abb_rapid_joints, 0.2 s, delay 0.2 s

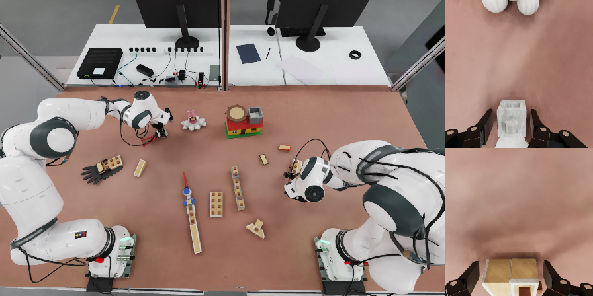R joints 69 16 -41 -155 -126 165 -6, 342 -397 12, 47 -16 -87, 31 95 -1, 83. L joints 11 41 -26 -108 30 143 31, 610 381 15, 1 -1 -100, -90 -44 0, 50. Camera 1 -1 1046, 44 1 -90, 1 -100 -1
T_ROB_R: MoveAbsJ [68.9,16.0,-40.9,-155.4,-125.7,165.3,-6.4], vmax, fine, tool0;
T_ROB_R: g_MoveTo 82.5;
T_ROB_L: MoveAbsJ [11.4,41.0,-25.6,-108.3,29.6,143.1,31.3], vmax, fine, tool0;
T_ROB_L: g_MoveTo 50.3;

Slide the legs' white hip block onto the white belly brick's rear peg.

T_ROB_R: g_MoveTo 43.3;
T_ROB_L: MoveAbsJ [11.1,40.6,-25.5,-108.4,29.8,142.6,30.9], vmax, fine, tool0;
T_ROB_L: g_MoveTo 10.6;
